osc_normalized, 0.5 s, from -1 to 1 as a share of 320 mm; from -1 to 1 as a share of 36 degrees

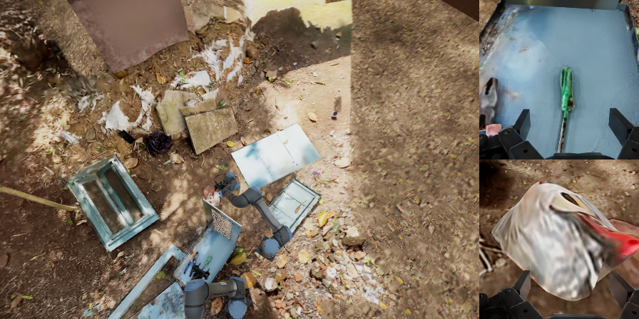R 715 -473 32, 20 64 -74, 96 -29 0, 87. L 403 168 174, 8 -65 -75, -100 -8 -4, 87. Camera 129 15 2518, 22 -35 -91, -85 -53 0

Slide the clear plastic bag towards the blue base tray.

[0.014, 0.089, 0.004, 0.077, -0.019, -0.003, -1.00, 0.000, 0.000, 0.000, 0.000, 0.000, 0.000, -1.00]
